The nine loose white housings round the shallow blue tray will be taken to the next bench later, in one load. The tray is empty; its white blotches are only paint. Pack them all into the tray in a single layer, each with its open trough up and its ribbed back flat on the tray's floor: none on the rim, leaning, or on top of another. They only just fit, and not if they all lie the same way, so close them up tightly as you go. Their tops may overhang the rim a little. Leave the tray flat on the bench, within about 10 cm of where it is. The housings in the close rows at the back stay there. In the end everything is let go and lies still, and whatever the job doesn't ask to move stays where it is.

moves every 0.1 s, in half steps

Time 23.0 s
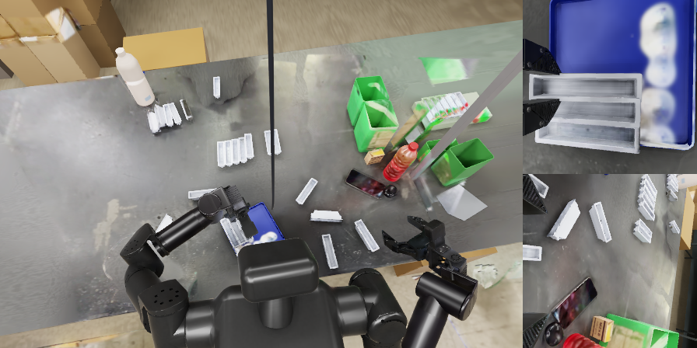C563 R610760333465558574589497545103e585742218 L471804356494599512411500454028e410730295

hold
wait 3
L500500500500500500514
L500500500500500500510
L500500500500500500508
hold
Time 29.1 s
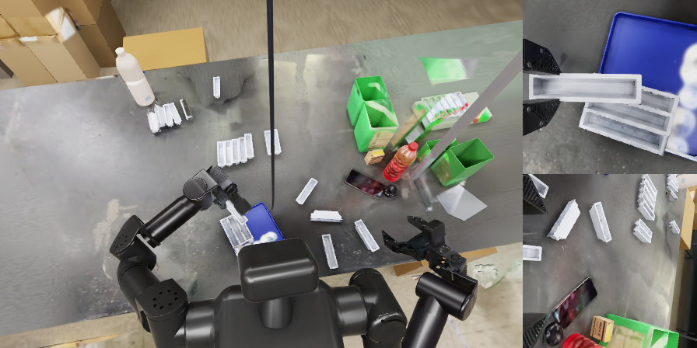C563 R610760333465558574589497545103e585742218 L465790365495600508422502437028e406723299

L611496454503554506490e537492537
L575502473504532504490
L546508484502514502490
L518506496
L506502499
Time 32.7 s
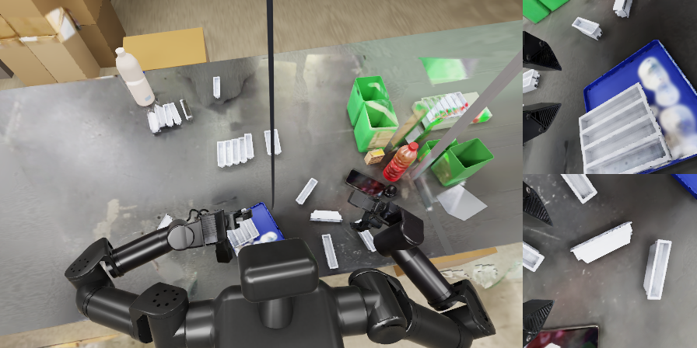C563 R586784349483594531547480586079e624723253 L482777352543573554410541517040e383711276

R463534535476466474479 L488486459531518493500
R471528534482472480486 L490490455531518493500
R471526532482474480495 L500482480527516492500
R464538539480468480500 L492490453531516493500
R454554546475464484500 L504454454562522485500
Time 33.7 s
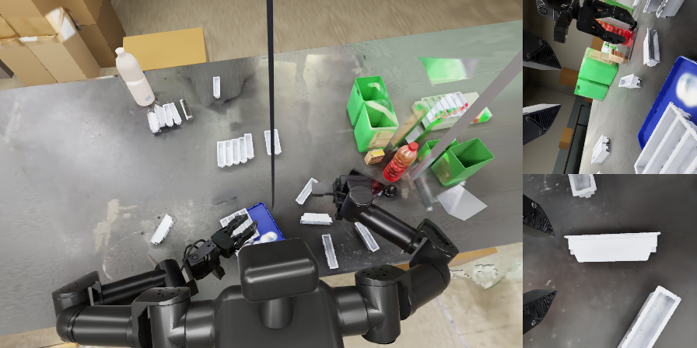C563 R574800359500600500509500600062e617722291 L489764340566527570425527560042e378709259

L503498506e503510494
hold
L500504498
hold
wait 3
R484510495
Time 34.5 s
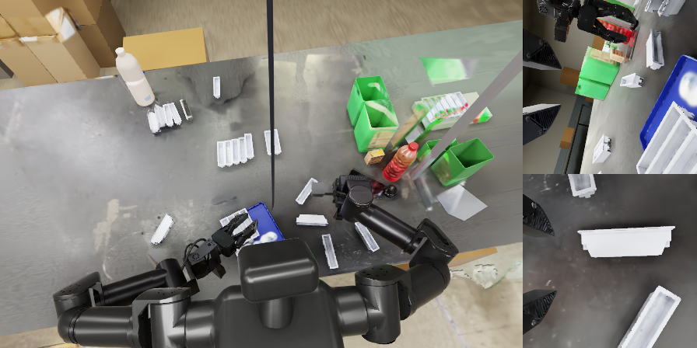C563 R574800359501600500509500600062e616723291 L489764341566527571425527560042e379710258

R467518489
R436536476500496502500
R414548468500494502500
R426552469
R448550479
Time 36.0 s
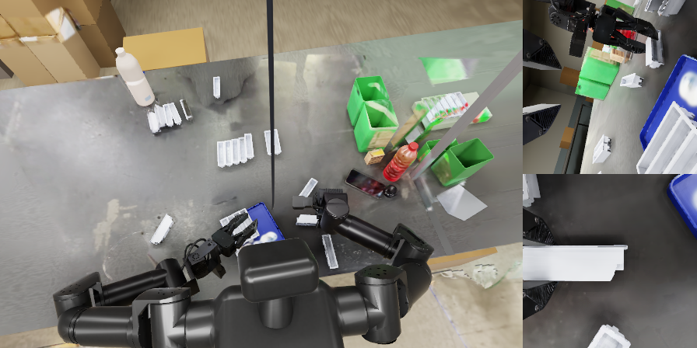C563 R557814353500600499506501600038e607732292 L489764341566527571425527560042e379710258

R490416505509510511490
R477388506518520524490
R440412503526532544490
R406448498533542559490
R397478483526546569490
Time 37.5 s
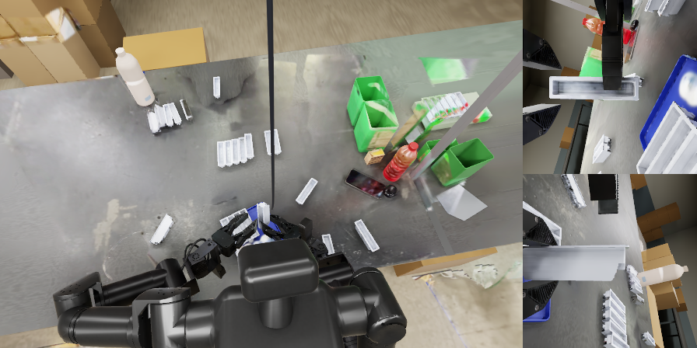C563 R498786346425527560566527570038e568750225 L489764341566527571425527560042e379710258

R492494495e524498504
hold
R498494502
R498494502
R500496502
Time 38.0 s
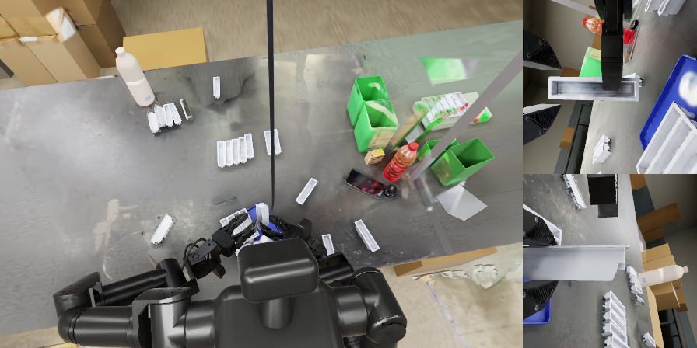C563 R497785345425527560566527570038e571750226 L489764341566527571425527560042e379710259

hold
hold
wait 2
L511504513500502502500
L522508526
L529504537
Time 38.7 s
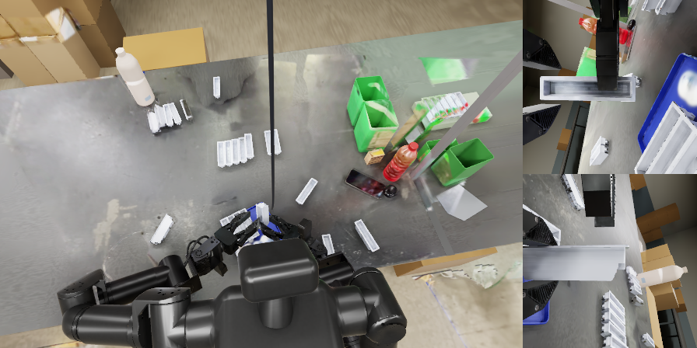C563 R497785345425527560566527570038e571750226 L492766344566528570425527561042e380713261

L531506539
L523504532
L516500524
L507498513502500500460
L501496506502500500460
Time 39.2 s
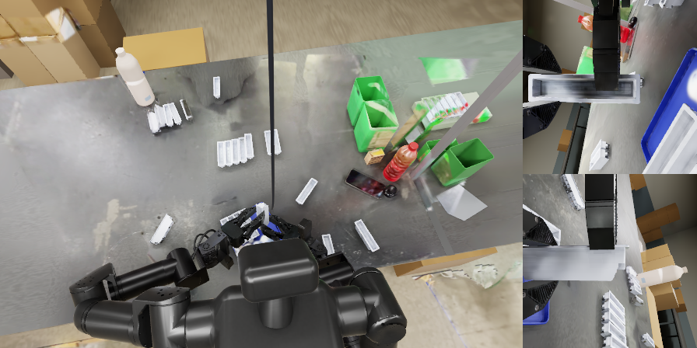C563 R497785345425527560566527570038e571750226 L496767349566527570425526561030e383718265

L500498504502500502468
L500498502500500500474
L500498502500500500474
L500498502500500500474
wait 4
R498500498500500500521
R498500498500500500521
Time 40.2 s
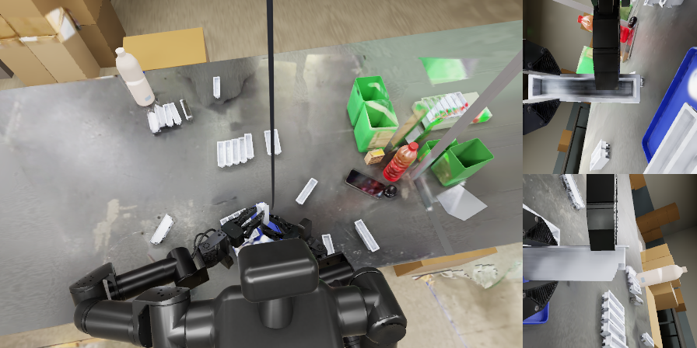C563 R497785345425527560566527570045e571750226 L496767350566528570425526561027e383718265

R498500498500500500518
R502500502500500500508
hold
hold
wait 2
R517496489
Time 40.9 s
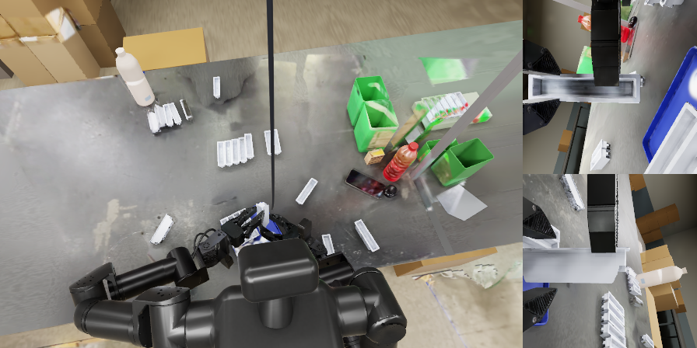C563 R497785345425527560566527570058e571750226 L496767350566527570425526561027e383718265

R530490477
R562484453496500496500e574462462
R586480439493500491500e597444450
R613498446484500480500 L487500493490496501490
R628508461474502476500 L475500484482494504490
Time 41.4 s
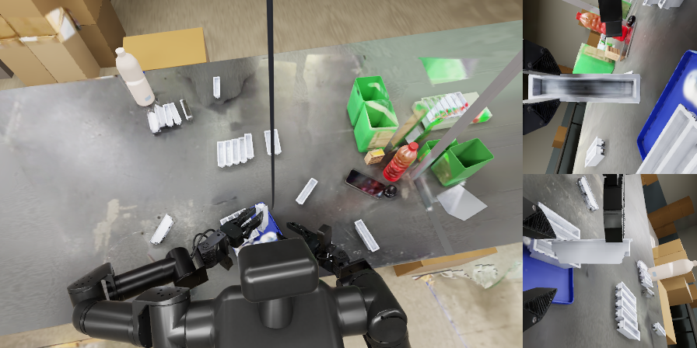C563 R518782334428538557568529567058e588740218 L495768348565532569424529558027e383717266

R636512478471502467500 L472508502461486511490
R640516488467504463500e568480526 L472520522439478513490
R639514494465504461495 L486504539438472515490
R641510498466504459495 L494502548438468519490
R640506504468506457493 L500504546440462521490
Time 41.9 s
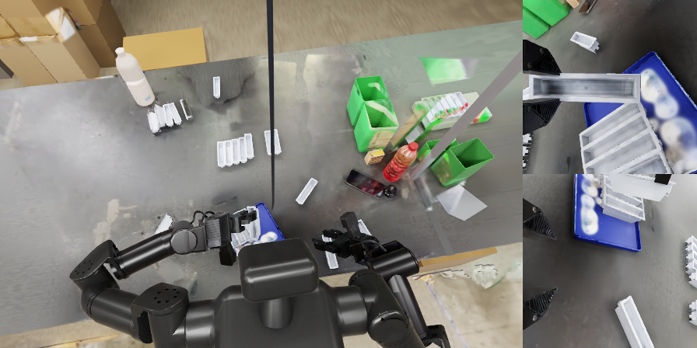C563 R553789328449577538580526555054e605735228 L487777352539578549408538512027e388716280

R640506506468506455495 L500506550444456525490e591546606
R638506508468506457494 L506514543447454527490e607548602
R640508508468508457500 L508520541449450530490
R669514497462510452500e632346624 L509534535457456528490
R699512494457512446500e613336627 L509546533467462527490
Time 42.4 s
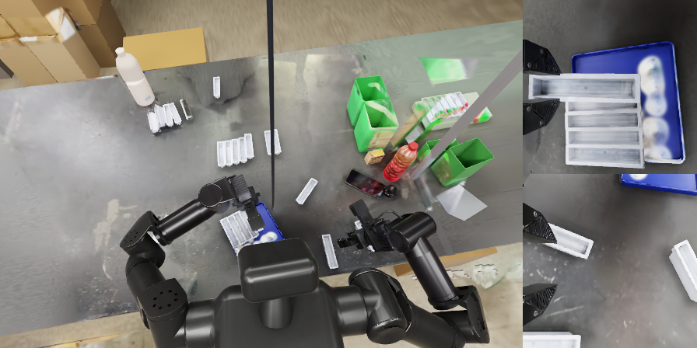C563 R580794326476596517587514547048e623724250 L484785361499599516409505459027e412724302

R701512496462514448500e583350606 L506546519483480515490
R679512500471512459500e550378575 L509536509496496504490e517488518
R601520497484504478500 L500520504e495480512
R543524492493500491500 L496504504
R515514493 L497496506
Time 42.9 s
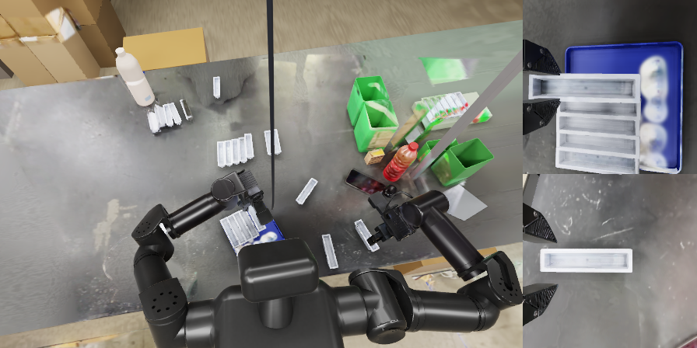C563 R608797326499600501591500541048e634703265 L485791363494599510411499454027e418723307

R504506496e505478509
Re505478509
R505502494
R500502496
hold
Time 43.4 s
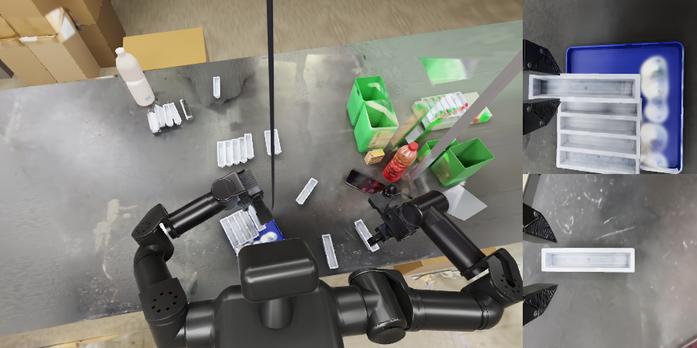C563 R609798326500600501591500541048e635700265 L485791363494599510411499454027e418723307

hold
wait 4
L500520498
L500538496498500498490
L499552492
L499554494
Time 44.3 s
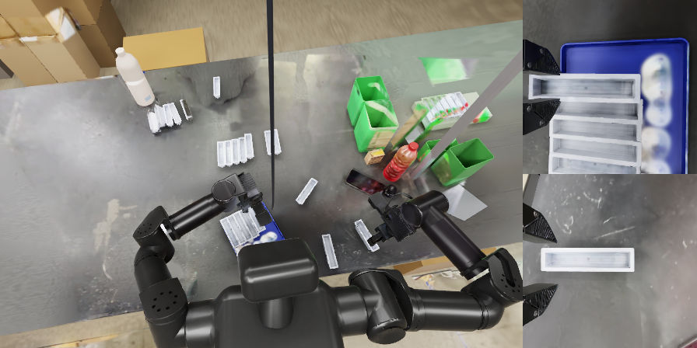C563 R609798326500600501591500541048e635700266 L485798363495599510411500454027e419724306

L499542492
L499528492
L500520496e500496504
L502520496e502494504
L498510500
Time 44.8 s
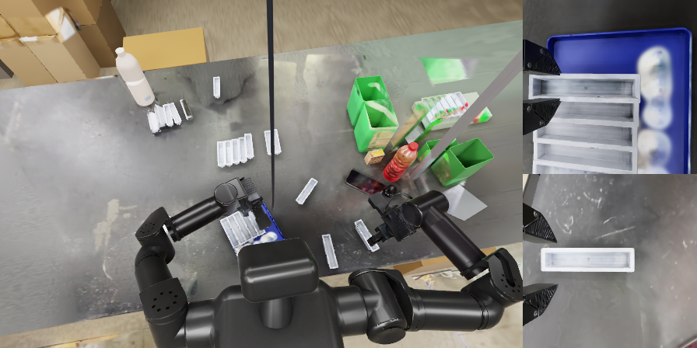C563 R609798326500600501591500541048e635700266 L484804362495599510411500454027e419725306

hold
hold
hold
L500500500500500500514
L500500500500500500511
L500500500500500500509
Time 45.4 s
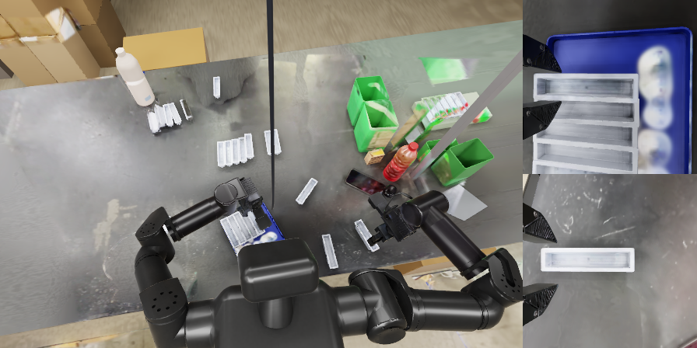C563 R609798326500600501591500541048e635700266 L484805362495599510411500454035e419725306

hold
hold
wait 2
L500482500
L500464500
L474438498500506500500
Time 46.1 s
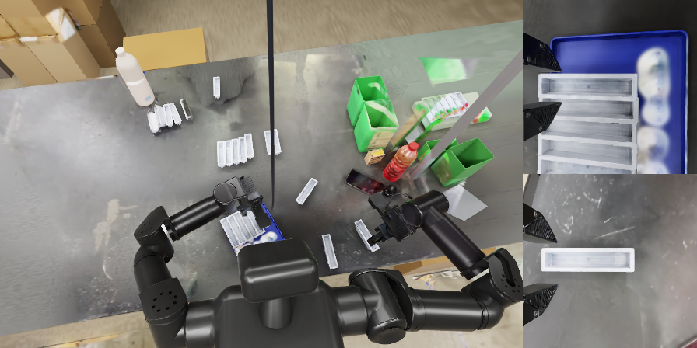C563 R609798326500600501591500541048e635700266 L484800361495599509411500455036e417723306

L447426491500514500500
L403452487500520502500
L375484481498524502500
L359500477496528502505
L359500477496530502505
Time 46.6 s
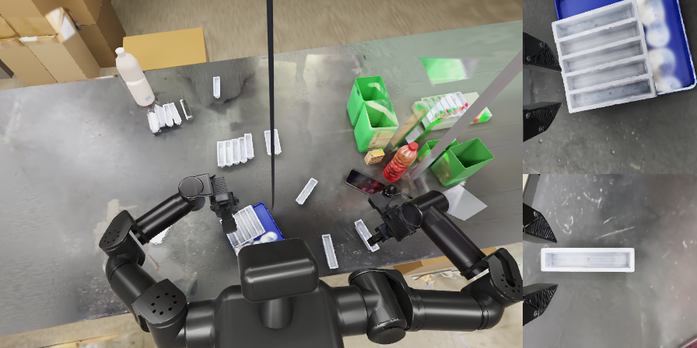C563 R609798326500600501591500541048e635700266 L462793356497600508403499475037e400715299

L357502477496532504509
L360504473494534503507
L362502476496534502511
L361500478496534502508
L362500476496532502511e476486472
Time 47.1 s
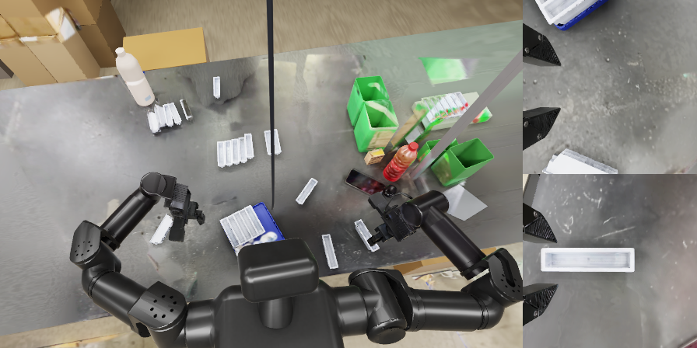C563 R609798326500600501591500541048e635700266 L424794349498600504401498512051e388705290

L365498478496532500508e480490472
L372504471494528497507
L372502471496526500500
L386508472498522500500
L388516470496522500500e470460457
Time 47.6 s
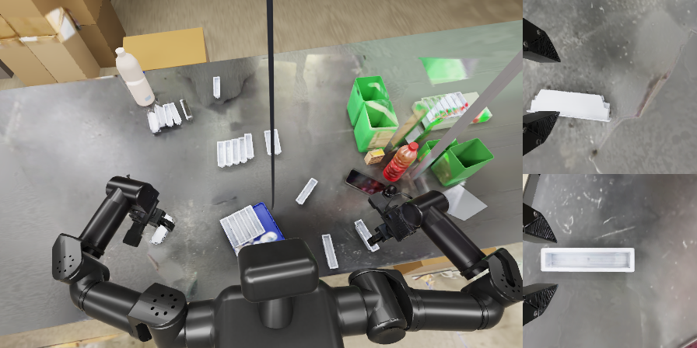C563 R609798326500600501591500541048e635700266 L395797343500600501406500535059e383701283

L418524477496516502500e480470472
L451524484498510502500
L484514495
L498502498
hold
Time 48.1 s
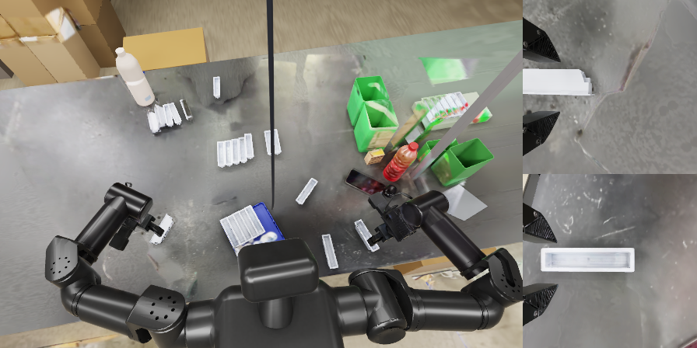C563 R609798326500600501591500541048e635700266 L387800341500600500408500540059e380698279

hold
R498518496
R497534492
R495542488e503480514
R495544491e502478520
R507534491
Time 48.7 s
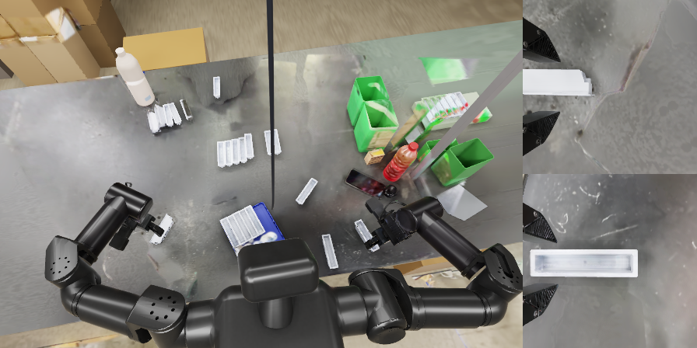C563 R608806324500600501591500541048e635698267 L387800341500600500408500540059e380698279

R503526494
R499510506500500500460
R496504502500502500460
R498498504500500500463
R498500502500500500473e502492504
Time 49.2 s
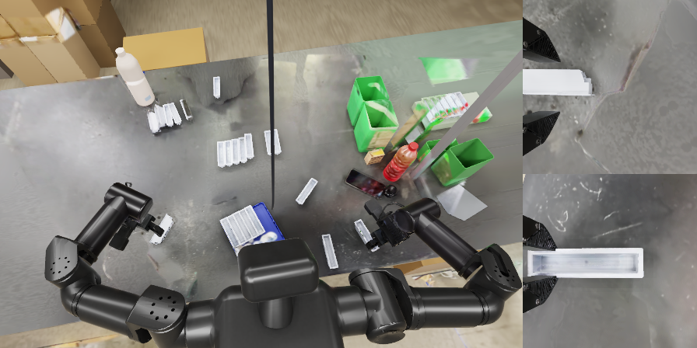C563 R608809324500600500591500541028e635699268 L387800341500600500408500540059e380698279

R500500502500500500473e502492504
R502498502500500500473
R500480502
R500464500
R491432505
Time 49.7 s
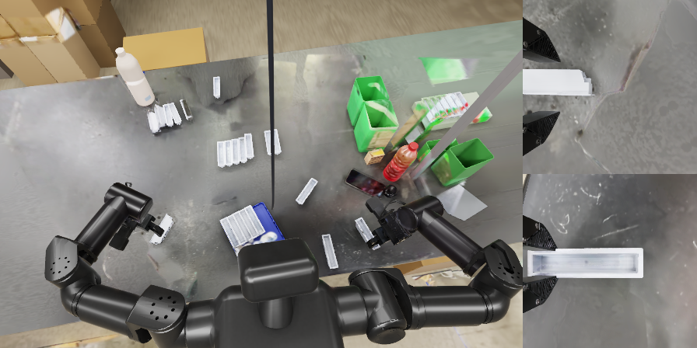C563 R608803324500600500592500540028e635693271 L387800341500600500408500540059e380698279

R478410502
R430432518
R391464532500498500490e468330638
R398486519493494491490e435350661
R387502510491492491490
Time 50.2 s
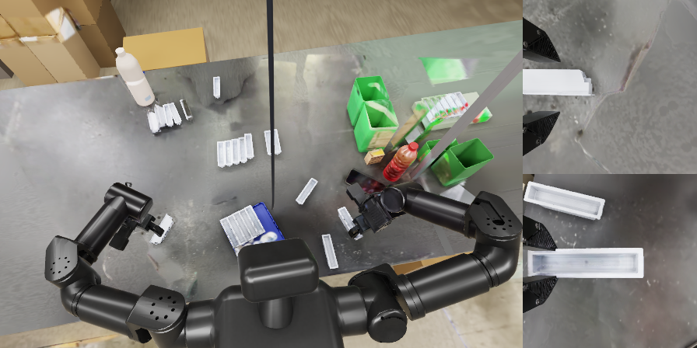C563 R588790331499600500592501540028e630670289 L387800341500600500408500540059e380698279

R379506509493494493490
R376504517494494495490
R374502519494494497490
R375502525494494495490
R375500527494496495490
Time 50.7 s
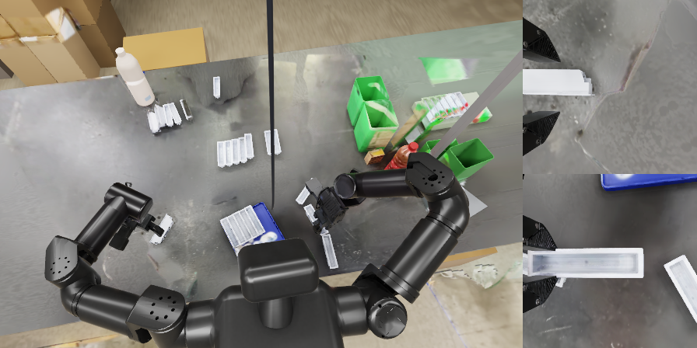C563 R552790336502600493590501543028e603664318 L387800341500600500408500540059e380698279

R375500529496496496490
R375500531498496496490
R375500531496496498490
R375500531
R373500531498498496490
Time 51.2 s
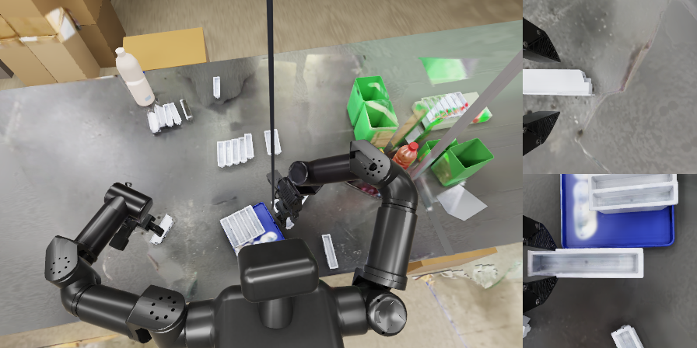C563 R519789343504599490589501545028e575667331 L387800341500600500408500540059e380698279

R387502526e412554520
R397506527e430564514
R431516512
R457518504
R488512503e492530501
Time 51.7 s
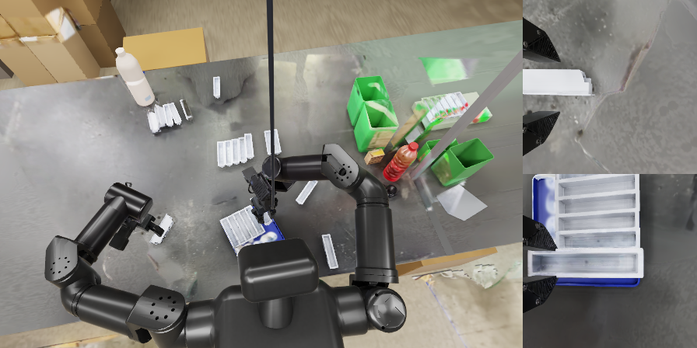C563 R501790348505599490589500546028e560677334 L387800341500600500408500540059e380698279

R496506500e502522502
hold
hold
R502500504
R502500504
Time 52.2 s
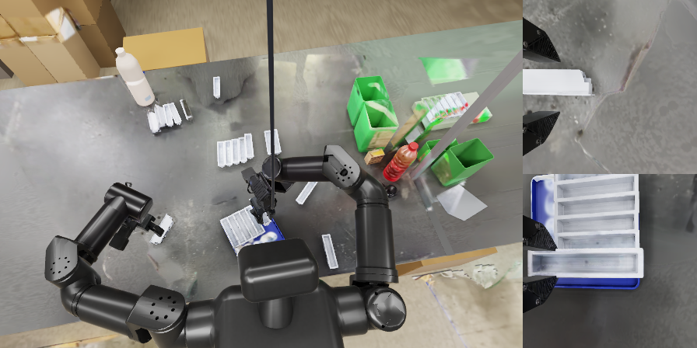C563 R500791347505599490589500546028e560680334 L387800341500600500408500540059e380698279

hold
hold
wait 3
R500520496498498500490
R501538492
R499552488e504560498
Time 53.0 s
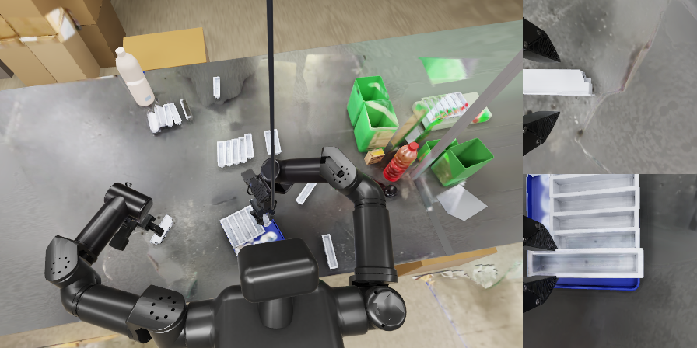C563 R500794347506599489589500546028e559681334 L387800341500600500408500540059e380698279

R497554492e506570497
R493542487
R495528490
R496520496
R498520498e507538495
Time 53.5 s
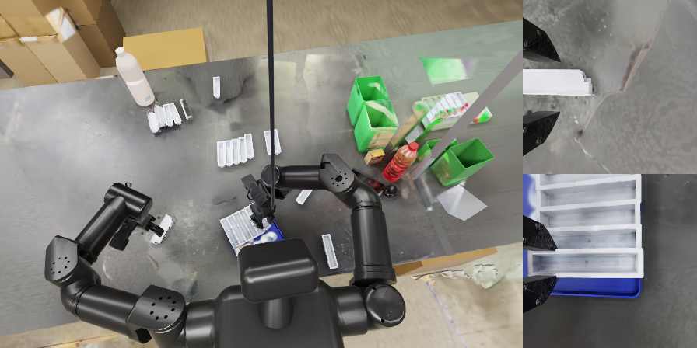C563 R500804347506599490588499547028e559692333 L387800341500600500408500540059e380698279

R500514498e509534495
R497506494
hold
hold
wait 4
R500500500500500500514
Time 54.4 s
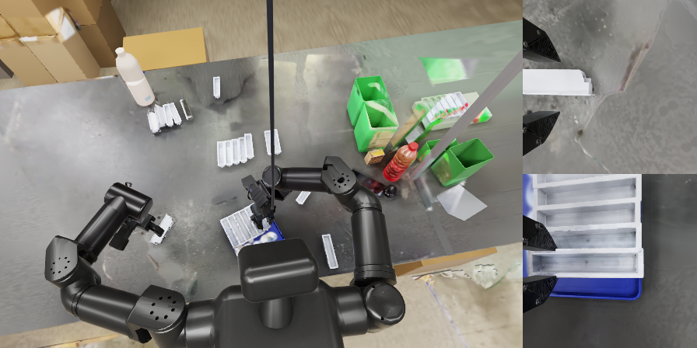C563 R500805346506599489589500546028e560695333 L387800341500600500408500540059e380698279

R500500500500500500510
R500500500500500500508
hold
hold
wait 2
R500480500
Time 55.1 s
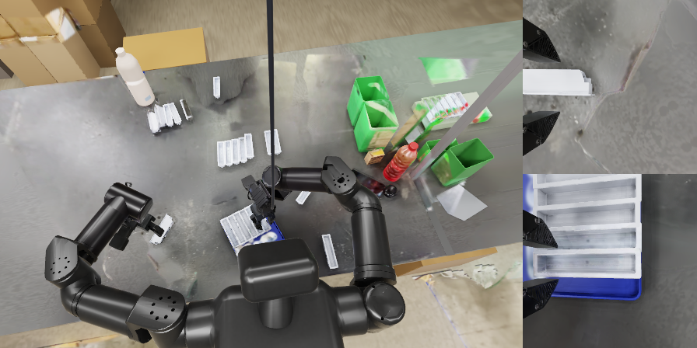C563 R500804346506599489589500546037e562695333 L387800341500600500408500540059e380698279

R500458500
R528438525504522500500
R558432547508544499500e597478495
R590462570510568497500e618498482
R596494571510582501500
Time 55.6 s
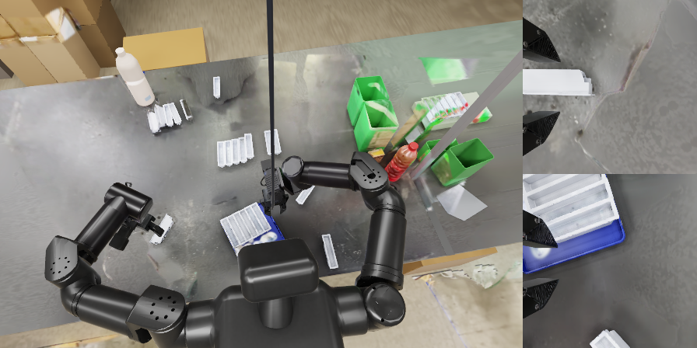C563 R513793358503600493599497510037e579691331 L387800341500600500408500540059e380698279

R608510570510586499508
R604508570510586501508
R597512565508574503508e570536462
R593516562506562503500e553544465
R561522540502540504500
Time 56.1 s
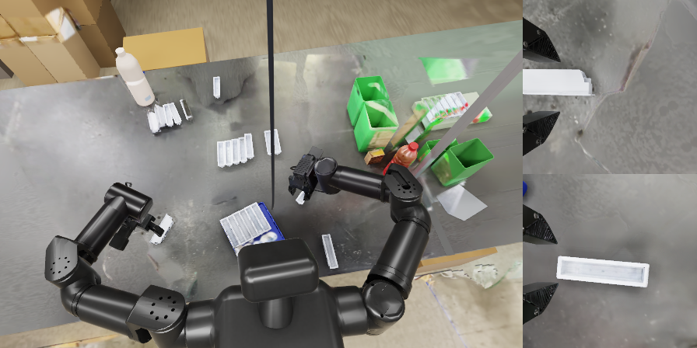C563 R538796376500600500585500447045e597697323 L387800341500600500408500540059e380698279

R534522521500520502500
R509514507500508500500
R502504502e500516496
R496500498e502514496
R496502496
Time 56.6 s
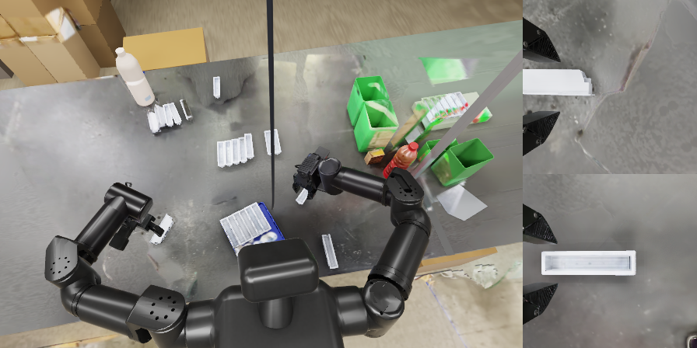C563 R541798378500600500581500441046e599700322 L387800341500600500408500540059e380698279

hold
hold
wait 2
R498516500
R496532500
R496542498
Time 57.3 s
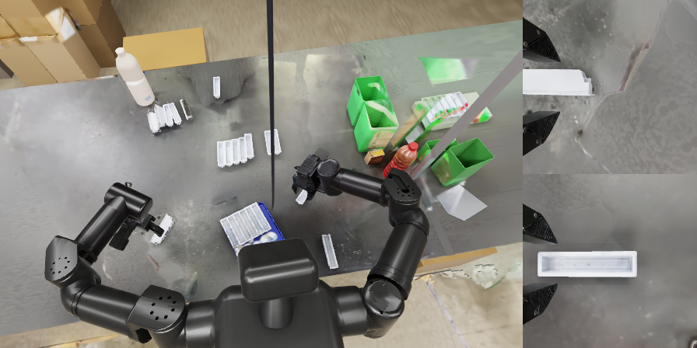C563 R540802378500600501581500441046e597702322 L387800341500600500408500540059e380698279

R498544496e489538493
R500536496e493538489
R497530492
R496514496498500502460
R498504500500500502460
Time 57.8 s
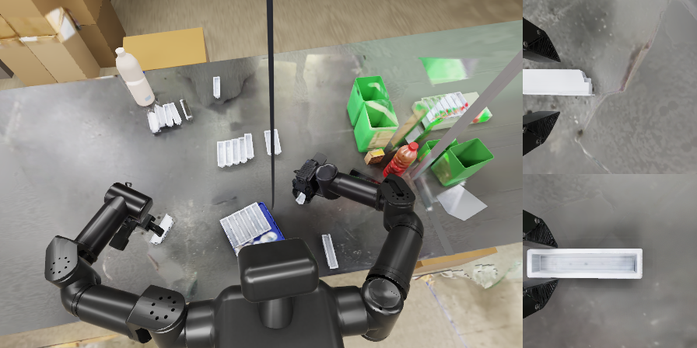C563 R540808377500600500581500442032e596707321 L387800341500600500408500540059e380698279

R500502502500500500464
R500502500500500500474
R500502500500500500474
R500502500500500500474
R500480500
R500456500
R483420490498484500490
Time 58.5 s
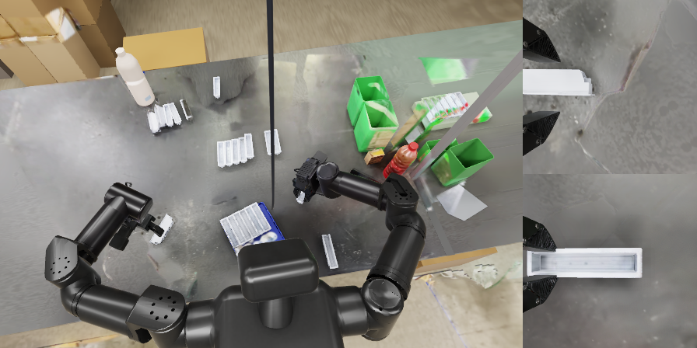C563 R540803376500600499583499444027e596705322 L387800341500600500408500540059e380698279

R464396479498466500490e514466505
R435424460496438500490e486474517
R418462447494418501490
R413486436490410499490
R419490443490412501490
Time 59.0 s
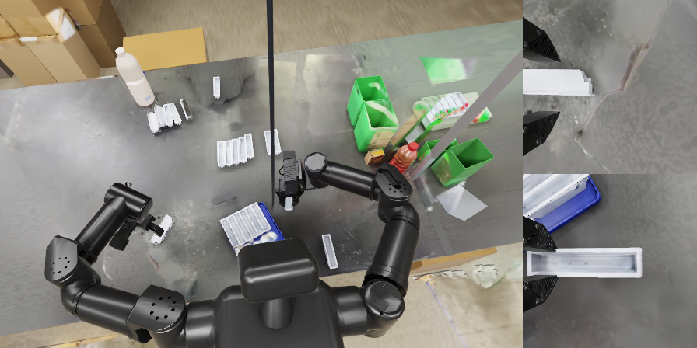C563 R522790362503600492600498506027e589700327 L387800341500600500408500540059e380698279

R417492442492420501490
R417494442492430501490e405480530
R436504456494458501490e430488518
R466512481500482500490
R491510493
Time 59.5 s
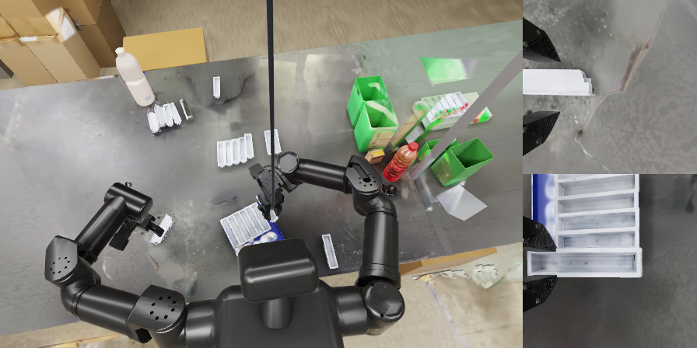C563 R507791351505599489589501546027e573698332 L387800341500600500408500540059e380698279

R497504494
hold
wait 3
R500520500
R500538500
R498550496
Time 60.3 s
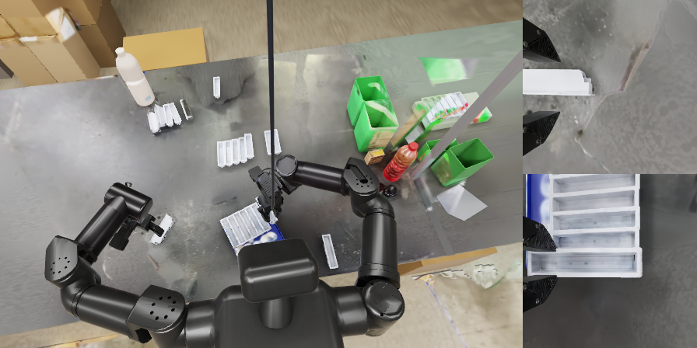C563 R507796351505599489588501547027e571701331 L387800341500600500408500540059e380698279

R497550494
R497538494
R496526496
R498520500
R500518498
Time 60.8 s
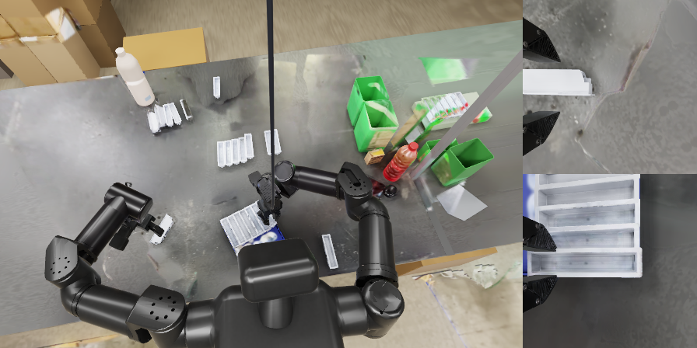C563 R506804350505599489588501547027e569705330 L387800341500600500408500540059e380698279

R500510498
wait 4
R500498500
R500498500502500500514
R500498500502500500511
R502498500500500500509
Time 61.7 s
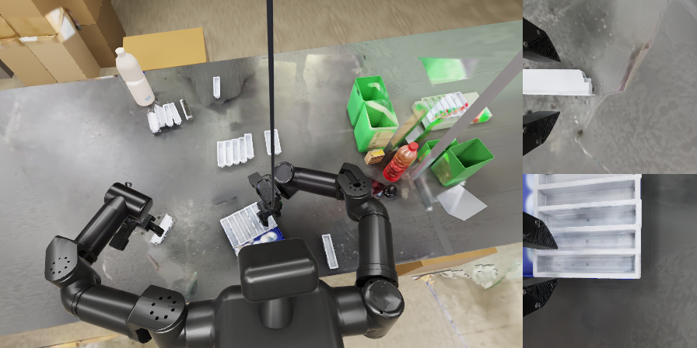C563 R506805350505599489588501547035e569705330 L387800341500600500408500540059e380698279

hold
hold
hold
hold
R500480500
R498462500
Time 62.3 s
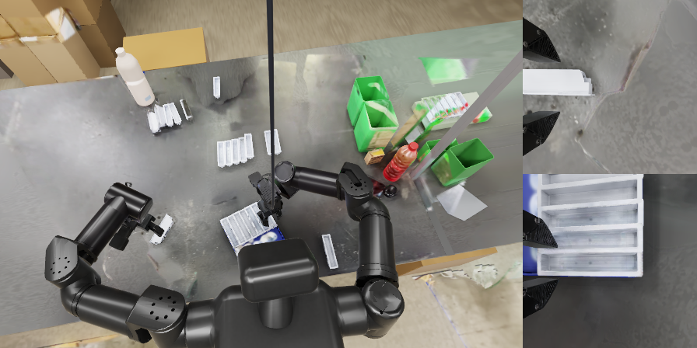C563 R506802349505599489588501547037e571704330 L387800341500600500408500540059e380698279

R519442490502504500500
R543430474504506500500
R579458451506510501500
R596488432506514503500
R610506419504518502500
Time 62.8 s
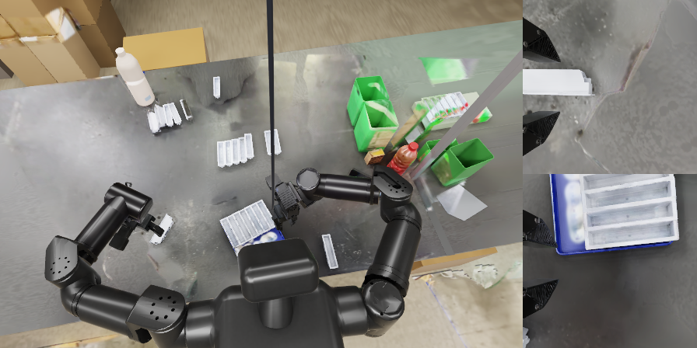C563 R520792341504600493592499539037e592700326 L387800341500600500408500540059e380698279

R610508417504518502500e625482427
R608508417504518502507e616476416
R610506419506518501507
R608508419506520503508
R606510415502518502505
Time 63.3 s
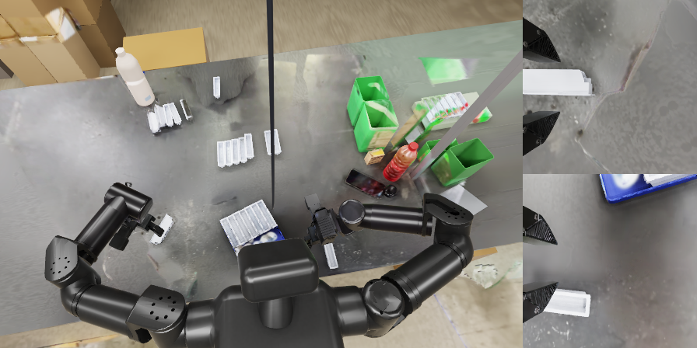C563 R551794320501600499598499521044e623695300 L387800341500600500408500540059e380698279

R595512422500514502500
R584512431502512502500
R556516453500508502500
R529520470
R511512489
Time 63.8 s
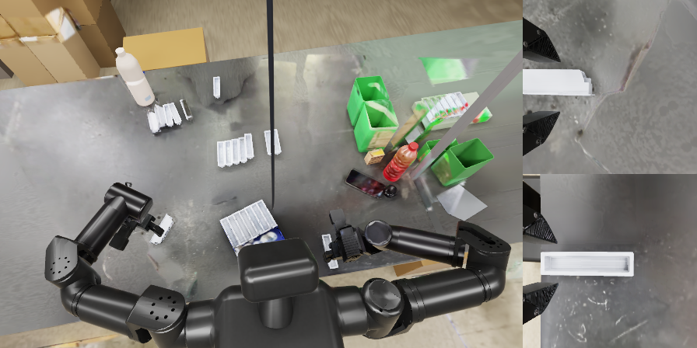C563 R566798309499600500599500514046e633691280 L387800341500600500408500540059e380698279

R507506493
R500502498
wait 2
R498518496
R497534494500502500500
R497542492
